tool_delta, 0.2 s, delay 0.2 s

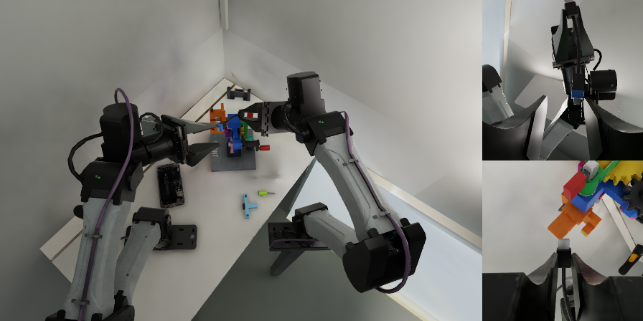R 18 591 444, -56 61 57, -1 68 -74, 15. L -61 534 343, 74 35 57, -5 -82 57, 42. Camera 837, 1 88 47, 100 -1 0

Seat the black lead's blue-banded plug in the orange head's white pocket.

R500500500500500500485 L502514510494504500499
